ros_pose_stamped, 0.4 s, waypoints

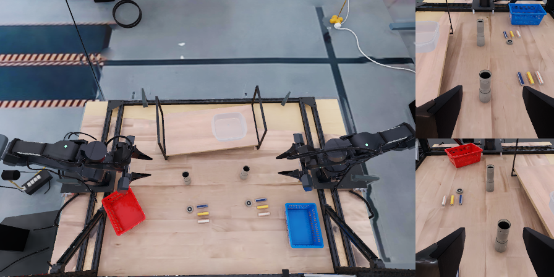R -19 -227 208, 0 89 -45, 100 -1 -1, 50. L -15 226 204, 1 -89 -46, -100 0 0, 53. Camera -305 19 1005, 44 0 -90, -2 -100 -1
right_pose: {position: {x: -0.0192, y: -0.2269, z: 0.2078}, orientation: {x: -0.606, y: -0.599, z: -0.370, w: 0.371}}
right_gripper: {position: 0.0498}
left_pose: {position: {x: -0.0150, y: 0.2260, z: 0.2036}, orientation: {x: 0.604, y: -0.603, z: 0.371, w: 0.366}}
left_gripper: {position: 0.0529}

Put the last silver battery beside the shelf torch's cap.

finished: true
